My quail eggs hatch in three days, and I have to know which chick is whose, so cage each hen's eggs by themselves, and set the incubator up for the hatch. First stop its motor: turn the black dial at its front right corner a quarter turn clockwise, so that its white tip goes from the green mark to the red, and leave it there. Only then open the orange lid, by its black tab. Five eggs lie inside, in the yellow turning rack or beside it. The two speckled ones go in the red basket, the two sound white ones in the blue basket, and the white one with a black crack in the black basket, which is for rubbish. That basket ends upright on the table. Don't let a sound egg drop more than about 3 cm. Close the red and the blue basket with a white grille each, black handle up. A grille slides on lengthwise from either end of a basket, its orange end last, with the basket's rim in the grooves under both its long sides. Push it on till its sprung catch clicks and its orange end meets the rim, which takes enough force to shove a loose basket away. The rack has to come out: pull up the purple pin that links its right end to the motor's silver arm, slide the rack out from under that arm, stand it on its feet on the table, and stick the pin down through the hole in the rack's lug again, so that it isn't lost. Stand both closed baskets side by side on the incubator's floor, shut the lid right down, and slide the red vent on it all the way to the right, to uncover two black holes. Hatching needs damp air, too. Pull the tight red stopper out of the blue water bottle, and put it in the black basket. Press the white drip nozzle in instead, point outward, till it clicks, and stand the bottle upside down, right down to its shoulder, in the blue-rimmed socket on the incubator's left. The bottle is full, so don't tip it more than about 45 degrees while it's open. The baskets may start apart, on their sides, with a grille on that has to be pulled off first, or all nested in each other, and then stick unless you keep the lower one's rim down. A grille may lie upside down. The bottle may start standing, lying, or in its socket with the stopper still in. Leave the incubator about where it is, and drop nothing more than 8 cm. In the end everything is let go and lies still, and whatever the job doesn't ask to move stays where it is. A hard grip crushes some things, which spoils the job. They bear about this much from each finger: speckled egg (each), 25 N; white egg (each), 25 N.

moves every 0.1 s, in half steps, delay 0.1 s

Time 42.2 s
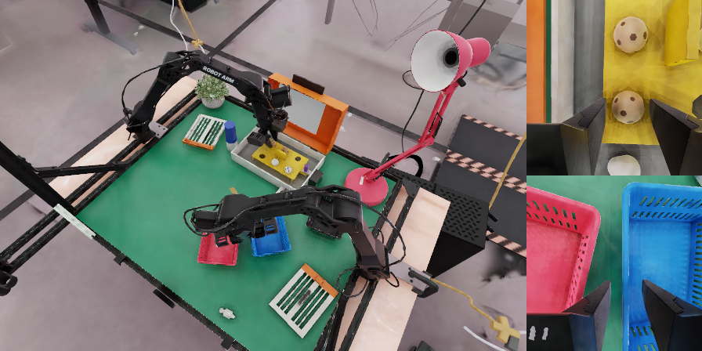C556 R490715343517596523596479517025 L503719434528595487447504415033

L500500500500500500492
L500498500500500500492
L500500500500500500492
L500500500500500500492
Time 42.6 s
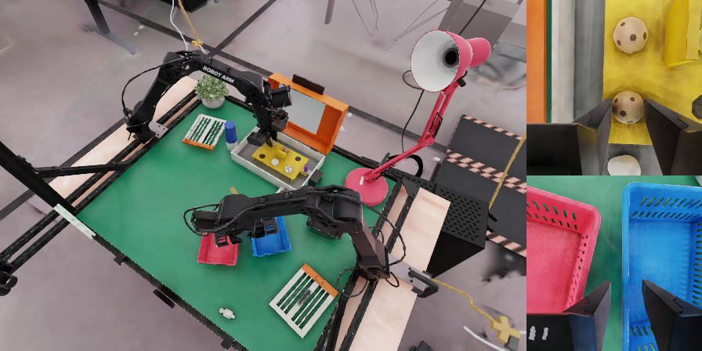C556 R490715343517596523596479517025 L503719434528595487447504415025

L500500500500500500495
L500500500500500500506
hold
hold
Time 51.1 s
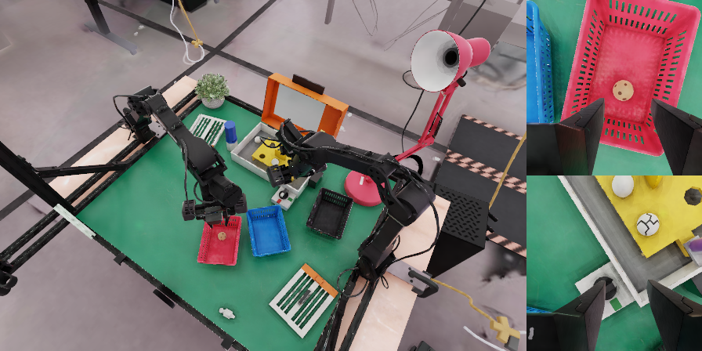C556 R521704389488596523592502538034 L463708348509595470402504481037

R501512539
R502510532501498497500
R500508526
R501506521501498497500
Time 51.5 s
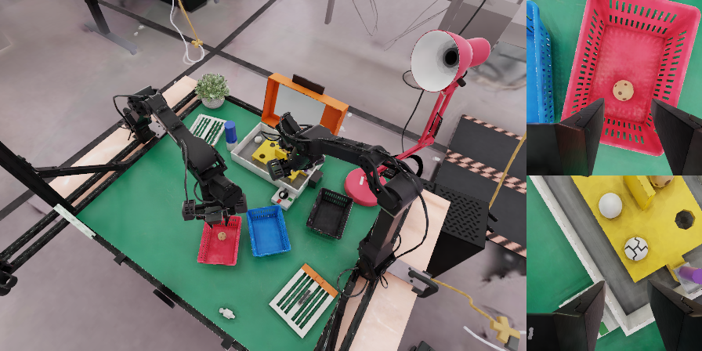C556 R521707396490597523592500540034 L463708348509595470402504481037

R500504519
R501504516
R500504512499498498500
R501502509
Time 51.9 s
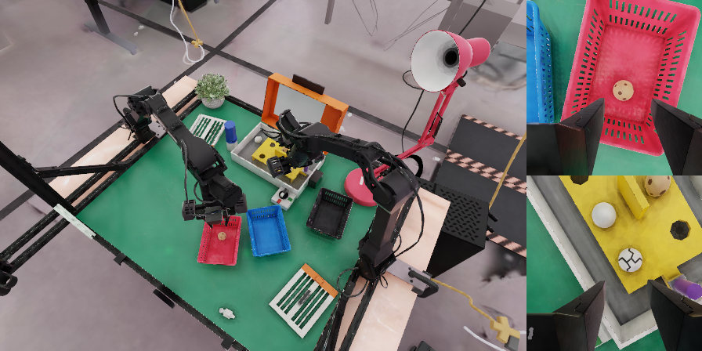C556 R521708399491597523591499540034 L463708348509595470402504481037

R501502509
R499504510
R501504509
R502502506
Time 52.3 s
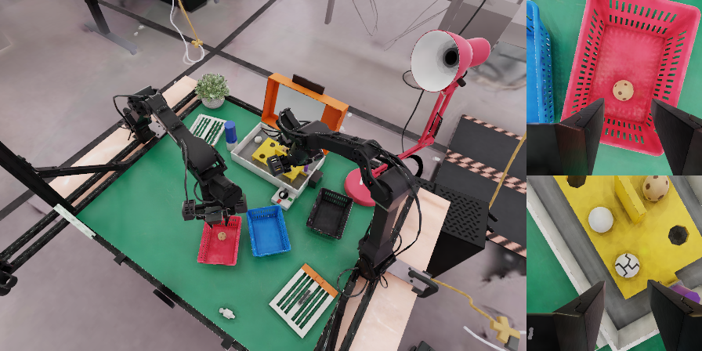C556 R522709401491597523591498541034 L463708348509595470402504481037

hold
hold
hold
R497514507
R495526510502498499500
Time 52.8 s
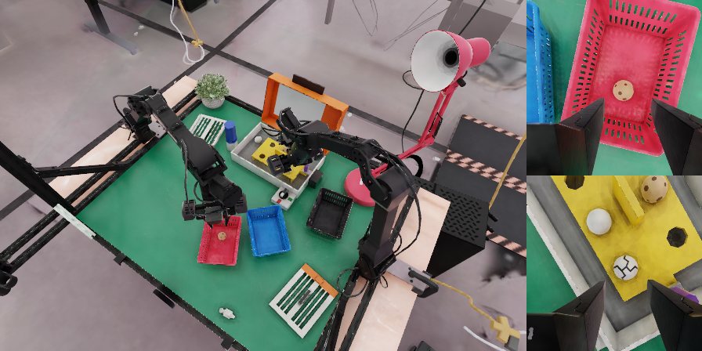C556 R522709402491597523591499541034 L463708348509595470402504481037

R498528511
R498522508
R497516507
R499514506
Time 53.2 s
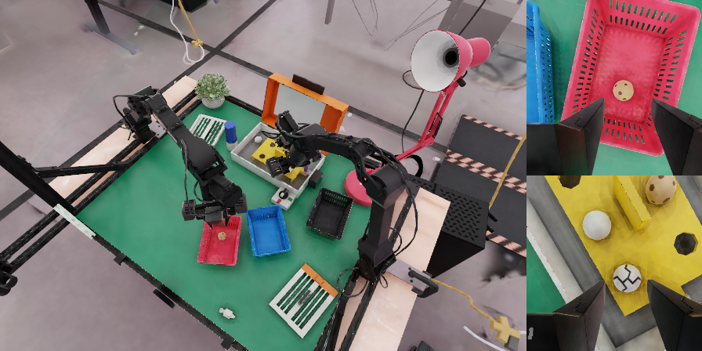C556 R521714403491597523591498542034 L463708348509595470402504481037

R499512503
R499510503
R500510504
R498510504
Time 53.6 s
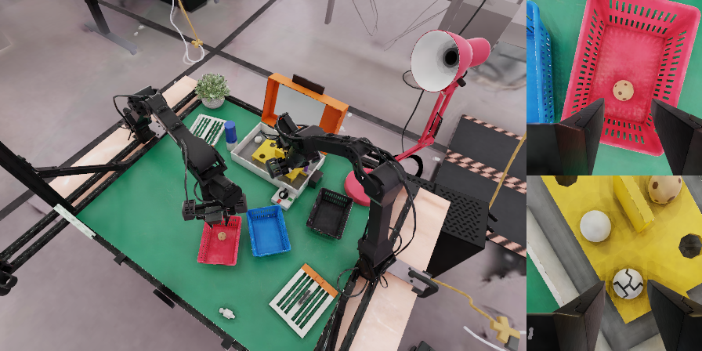C556 R520716404491597523591498542034 L463708348509595470402504481037

R498510504
R499506503
R500502500500500500495
R500502500500500500495
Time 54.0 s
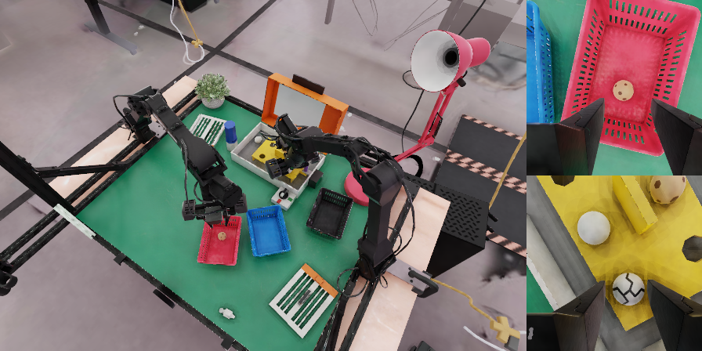C556 R520718405491597523591498542033 L463708348509595470402504481037

R500502500500500500492
R501500502500500500492
R500500500500500500492
R500500500500500500492
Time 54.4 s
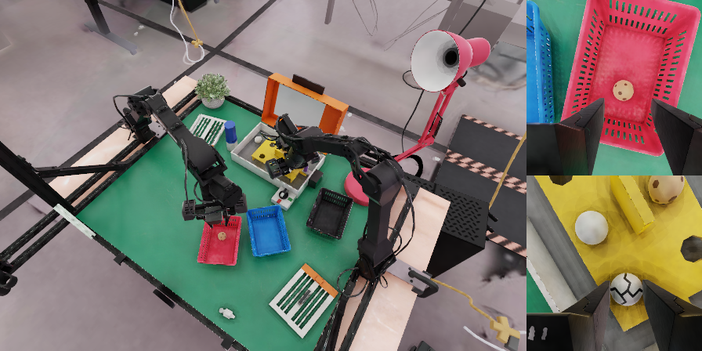C556 R520718405491597524591498542026 L463708348509595470402504481037

R503500501500500500495
R500500500500500500495
R500500500500500500506
hold
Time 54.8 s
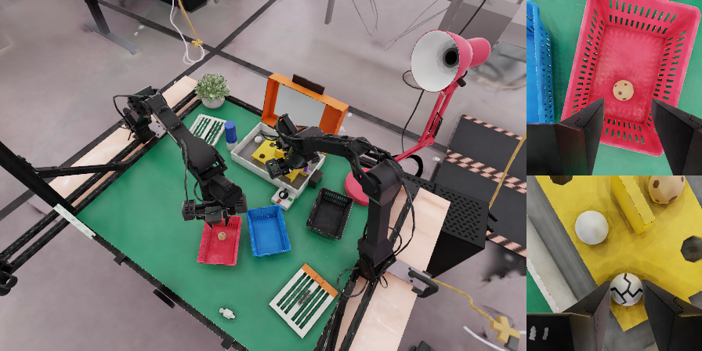C556 R520718405491597524591498542025 L463708348509595470402504481037

hold
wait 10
R503466493
R505430490
R524418475497512499500
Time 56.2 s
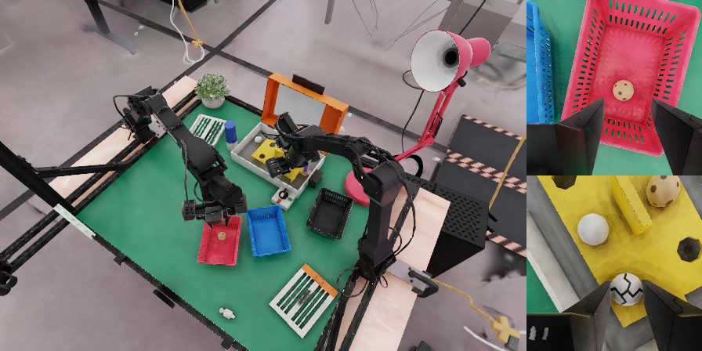C556 R520716405491597524591498542025 L463708348509595470402504481037

R545430455492522498500
R553458450490528499500
R555484449488528500500
R544500458490522499500
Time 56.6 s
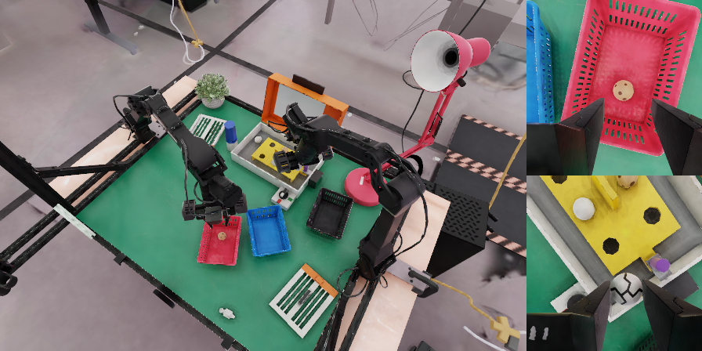C556 R529702396495598519596499529025 L463708348509595470402504481037

R544500458492524498500
R548502453492526498500
R543504459493524500500
R543506459491522501500
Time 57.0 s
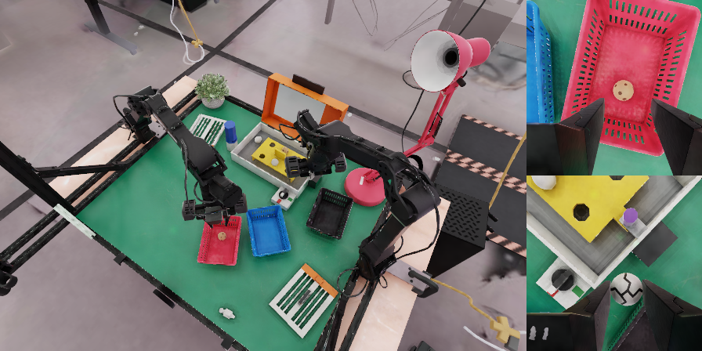C556 R538702387499599514599499512025 L463708348509595470402504481037

R549506454490526499500
R544506458492522498500
R543512459492522498500
R548516456491526501500
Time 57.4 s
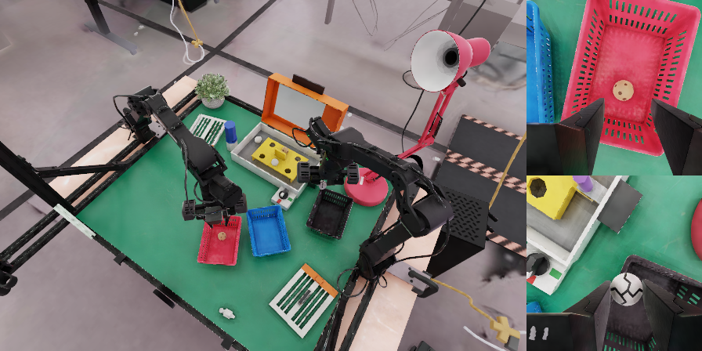C556 R546702379501600509600499497025 L463708348509595470402504481037

R544516458490524499500
R530536469493516500500
R522552479497512499500
R518550484497510499500
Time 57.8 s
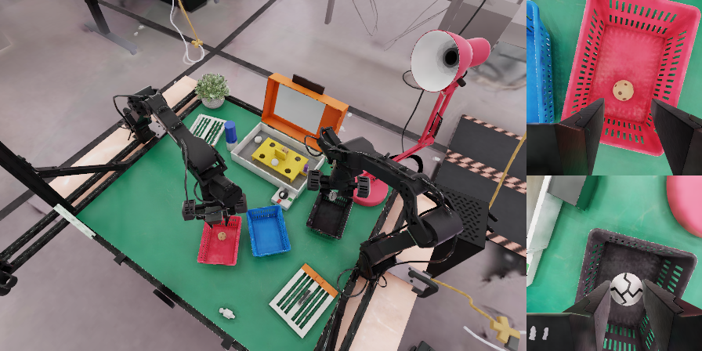C556 R554708371503600503598498483025 L463708348509595470402504481037

R509540492
R502536499
R500532500
R500524500
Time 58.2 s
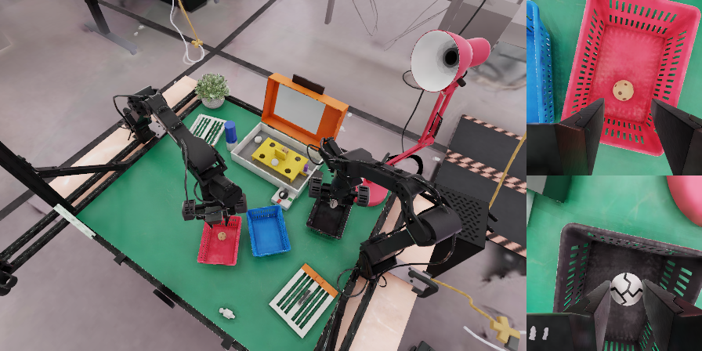C556 R556716370503600502598497479025 L463708348509595470402504481037

R500518500
R500516500
R500514500
R500512500
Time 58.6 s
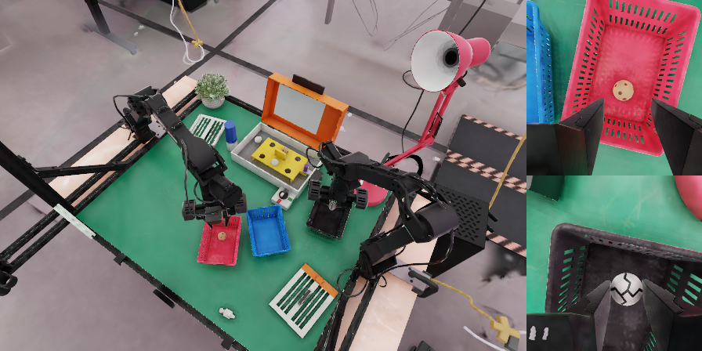C556 R556719370503600502598497479025 L463708348509595470402504481037

R500510500
R500510500
R500512500
R502508499
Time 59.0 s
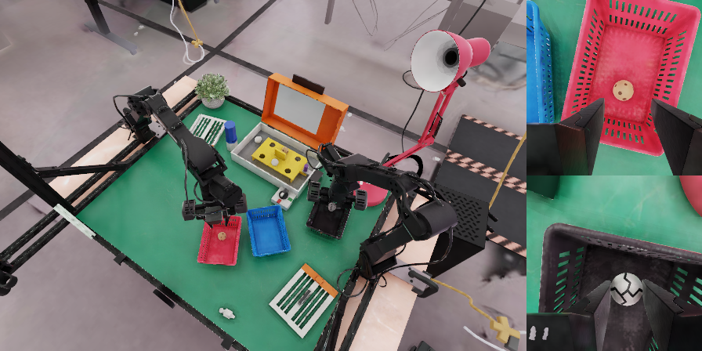C556 R556722370503600502598497479025 L463708348509595470402504481037

R502502499500500500514
R499500498500500500513
R499500498500500500509
hold
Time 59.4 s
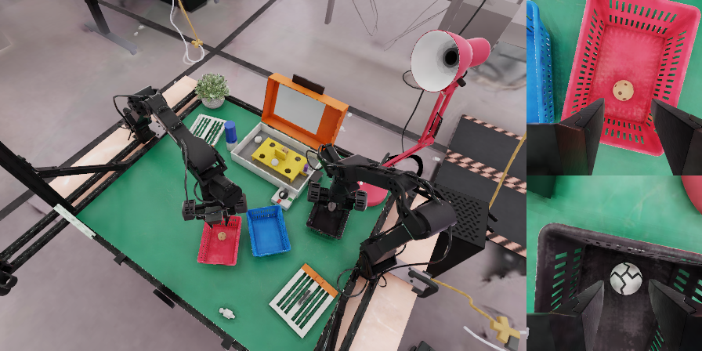C556 R556722370503600502598497479036 L463708348509595470402504481037

hold
hold
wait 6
R501464497
R500424496
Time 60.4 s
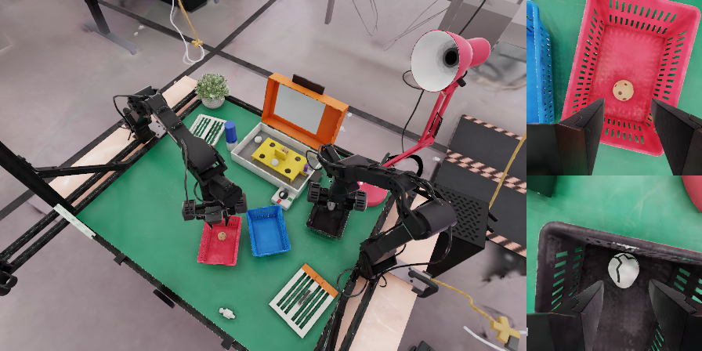C556 R556721370503600502598498479037 L463708348509595470402504481037

R467420507504494500500
R432438520508488502500
R420466527511486502500
R428490524507488500500
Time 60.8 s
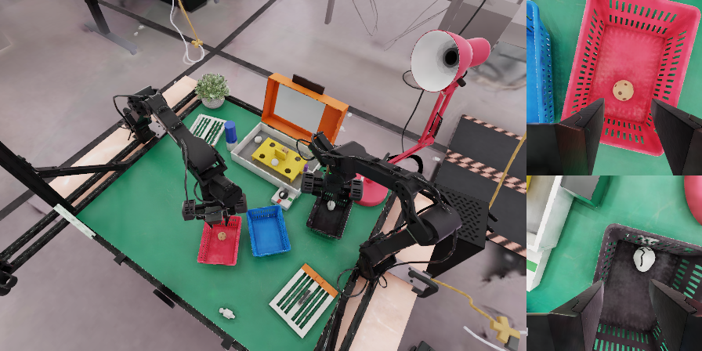C556 R549709371503600505599498483037 L463708348509595470402504481037

R430500523507488500500
R453500516506492501500
R456498523507490500500
R450500537506488498500
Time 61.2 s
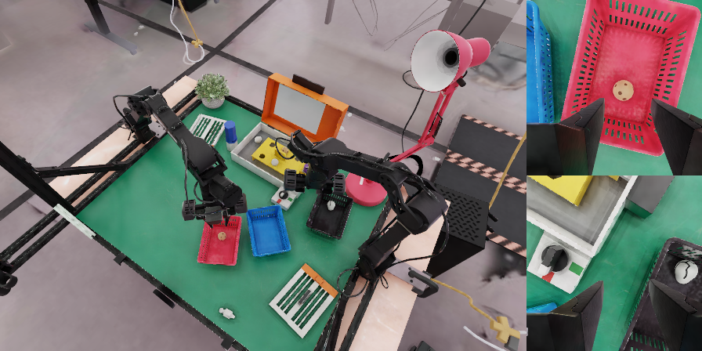C556 R537708375502600510600499492037 L463708348509595470402504481037

R437498542509486499500
R461500527504492500500
R465498534506492501500
R460498549507490500500
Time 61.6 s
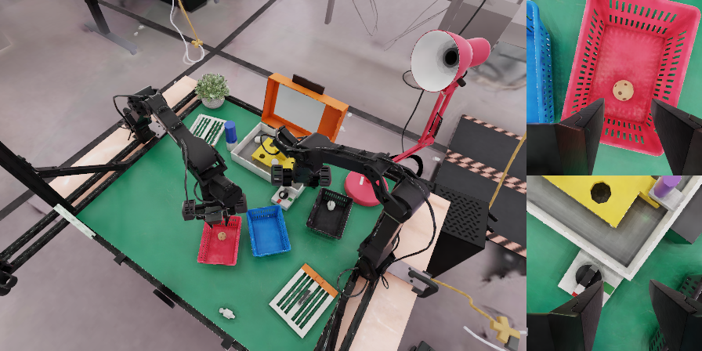C556 R526708383501599515600499499037 L463708348509595470402504481037

R450498560509486499500
R468498539506492498500
R474498540506492501500
R474498552506490501500
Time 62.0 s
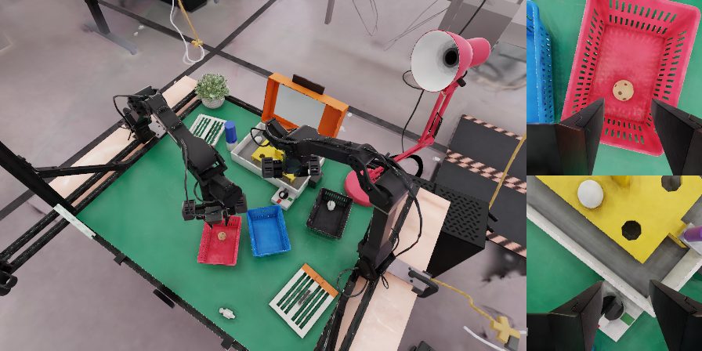C556 R519708391500598519600499506037 L463708348509595470402504481037

R472498556507490500500
R476500544504492500500
R480500536504494500500
R484498531504494500500
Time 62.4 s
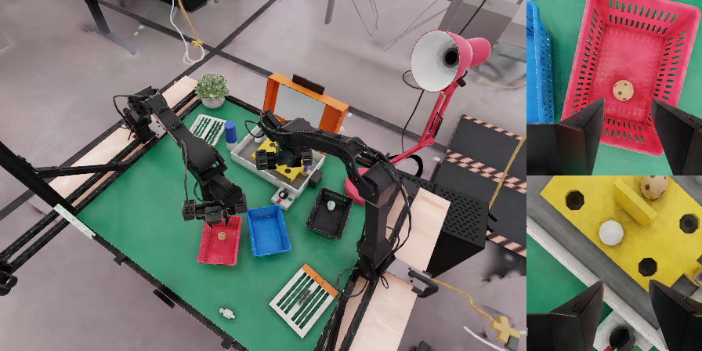C556 R514708400498598522599499511037 L463708348509595470402504481037

R487500525
R491500520502498499500
R492498517
R493500511503496501500
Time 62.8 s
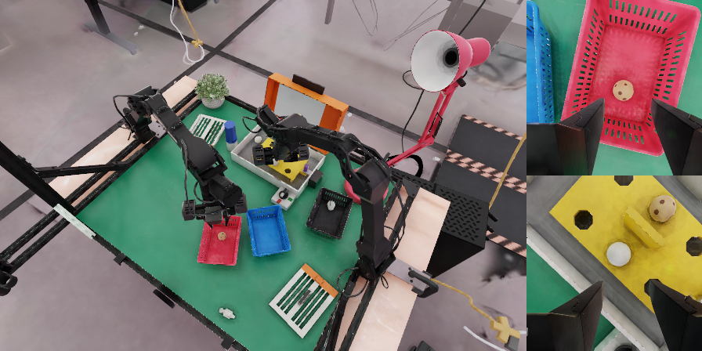C556 R511708406498597524599499514037 L463708348509595470402504481037

R495500510
R495502508
R495500510
R494500509
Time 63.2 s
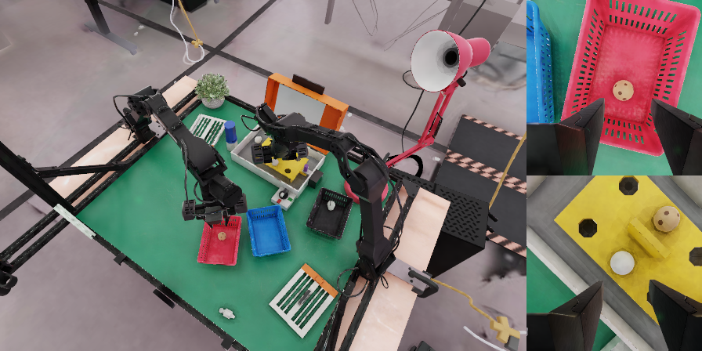C556 R510708408497597525599499516037 L463708348509595470402504481037

R495500508500498500500
R498500504
hold
hold
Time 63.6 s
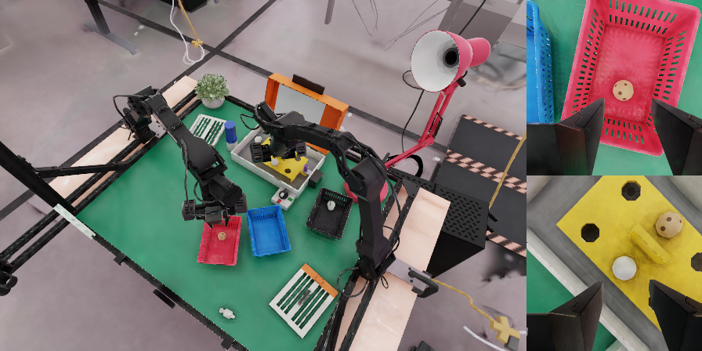C556 R510708409497597525599499517037 L463708348509595470402504481037

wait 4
R499516506
R498528511
R499530510
R500522507
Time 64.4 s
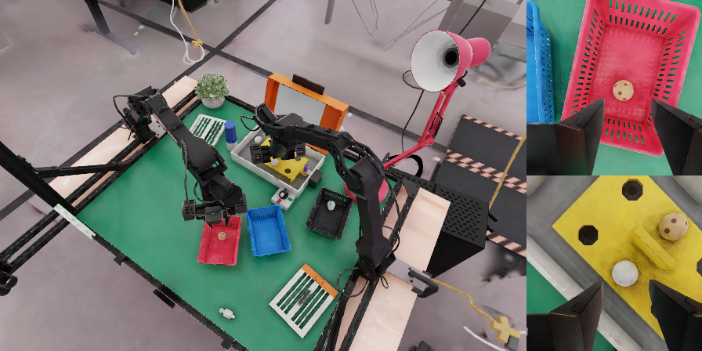C556 R509712410497597525599499517037 L463708348509595470402504481037

R499518506
R499516506
R498514504
R499512503
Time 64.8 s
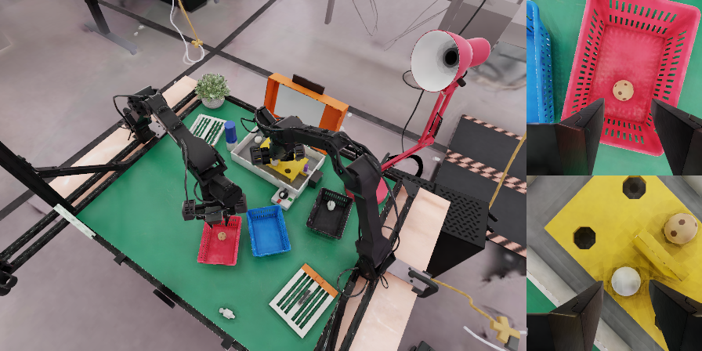C556 R509715412497597525599499517037 L463708348509595470402504481037

R499510503
R500508504
R499510503
R501508502
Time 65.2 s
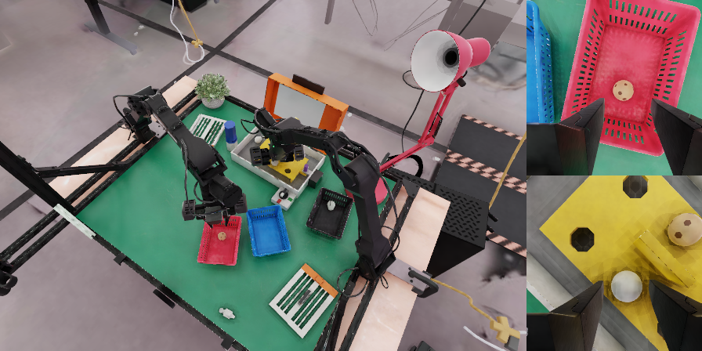C556 R509717412497597525599499517037 L463708348509595470402504481037

R500504500500500500495
R500500500500500500495
R500500500500500500492
R500500500500500500492
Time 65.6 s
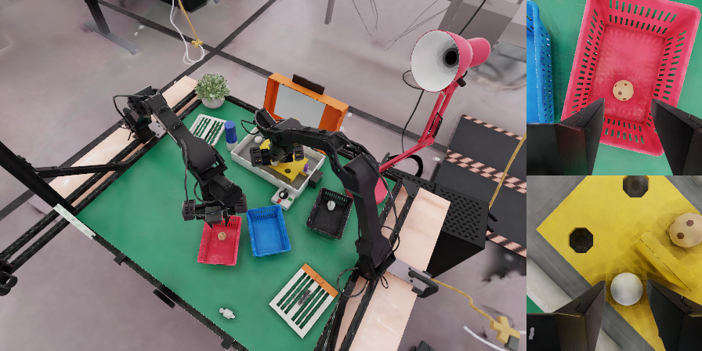C556 R509718412497597525599499517033 L463708348509595470402504481037

R500500500500500500492
R500500500500500500492
R500500500500500500492
R500500500500500500495
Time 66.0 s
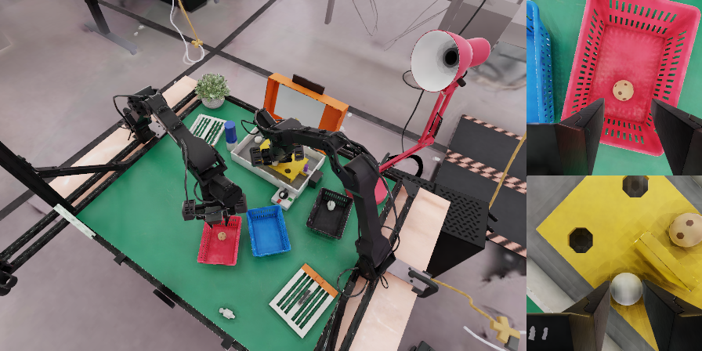C556 R509718412497597525599499517025 L463708348509595470402504481037

R500500500500500500495
R500500500500500500506
hold
hold
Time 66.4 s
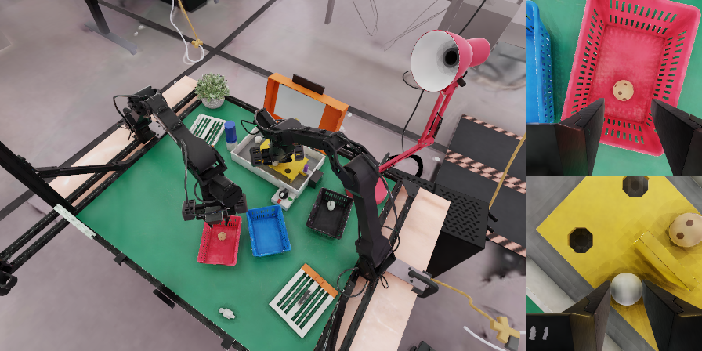C556 R509718412497597525599499517025 L463708348509595470402504481037

hold
R502470496 L477496493499502498500
R504442491 L454494487499506498500
R502442492 L455494486
R496452472497494499500 L453492490497504499500
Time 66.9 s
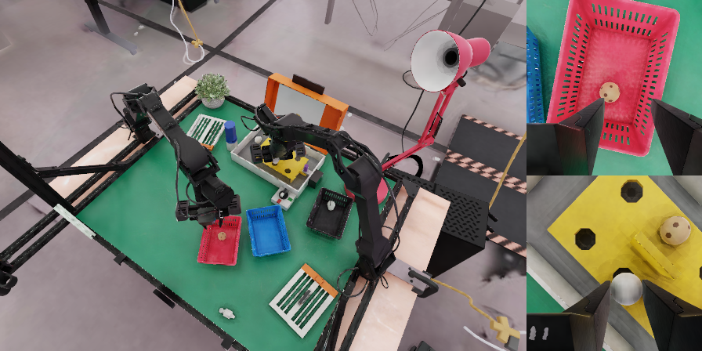C556 R509711411497597525598499517025 L458708346509595470401504484037

R493456452493490497500 L444488493496504498500
R492456446494490499500 L441488493496506498500
R490474440494488499500 L455488515496506498500
R489490431492486498500 L465490539497506499500
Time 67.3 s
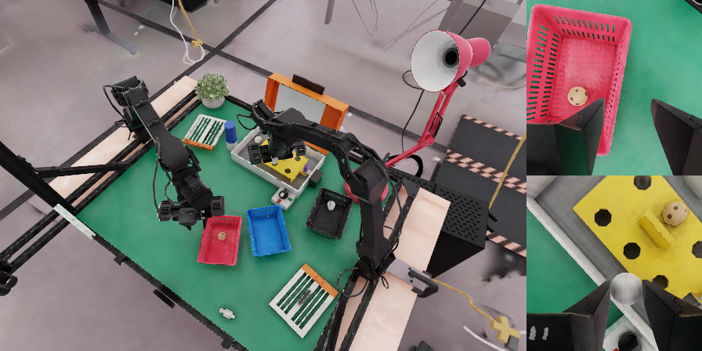C556 R508703403497598522597498523025 L447705345509594467401505487037

R488498425489484498500 L468490546497506499500
R488498425490484499500 L476490541498506497500
R489500424492484498500 L484492538498506497500
R489502424492484498500 L490492540
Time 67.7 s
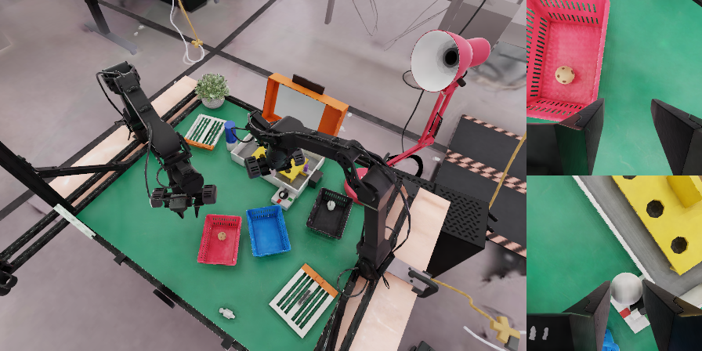C556 R506702389496599515594499533025 L442703354509593465401506491037

R489504427491484496500 L494496525
R489506427491484496500 L495500508
R489506427492484498500
R494504454494490499500
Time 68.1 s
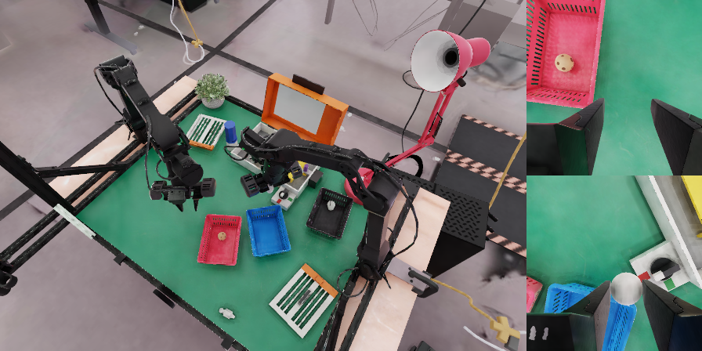C556 R504702376497600509590499543025 L441702358509593465401507492037

R493508455494492499500
R491514442493488500500
R488516425490484499500
R491536442492488498500
